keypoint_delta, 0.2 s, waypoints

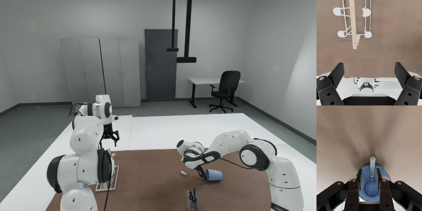R 348 939 967, 57 82 -2, -1 3 100, 30. L -324 639 903, 5 99 -15, 99 -3 13, 88. Camera 976, 0 36 93, 100 0 0

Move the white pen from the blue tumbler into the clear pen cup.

R488505503501502514499499505 L500500500504500501496500499
